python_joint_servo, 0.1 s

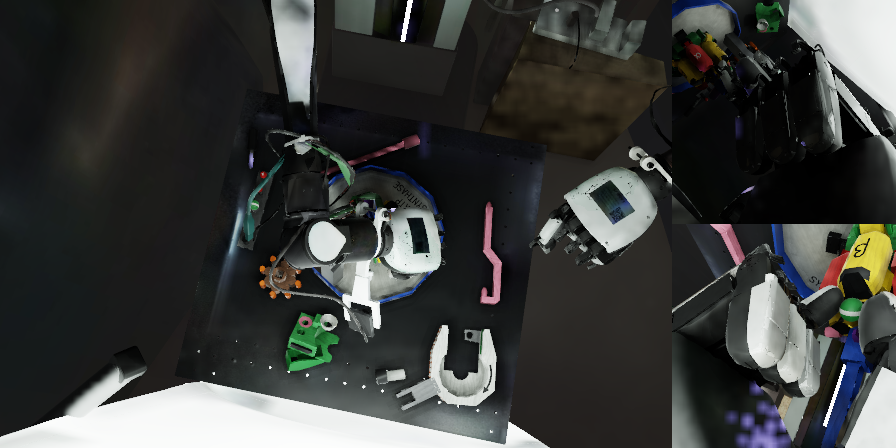R joints -7 -123 150 -123 92 22, 467 35 96, -32 -26 -91, 26 -95 18, 13, tips 20 90 71, 20 52 75, 16 74 8, 35 72 0, 52 73 -14. L joints -7 -29 69 -59 48 142, 425 283 204, -14 -43 -89, 77 -61 17, 64, tips 32 -114 71, 29 -24 74, 20 -72 11, 36 -69 -3, 50 -67 -14. Camera 735 22 1182, -25 -5 -97, -22 98 0
right.servo_j([-0.119, -2.138, 2.624, -2.150, 1.612, 0.382])
right.gripper.move(0.013)
right.move_thumb(0.020, 0.090, 0.071)
right.move_index(0.020, 0.052, 0.075)
right.move_middle(0.016, 0.074, 0.008)
right.move_ring(0.035, 0.072, 0.000)
right.move_little(0.052, 0.073, -0.014)
left.servo_j([-0.124, -0.514, 1.200, -1.024, 0.830, 2.476])
left.gripper.move(0.064)
left.move_thumb(0.032, -0.114, 0.071)
left.move_index(0.029, -0.024, 0.074)
left.move_middle(0.020, -0.072, 0.011)
left.move_ring(0.036, -0.069, -0.003)
left.move_little(0.050, -0.067, -0.014)

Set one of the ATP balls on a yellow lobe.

right.servo_j([-0.133, -2.168, 2.671, -2.148, 1.626, 0.362])
right.gripper.move(0.000)
left.gripper.move(0.070)
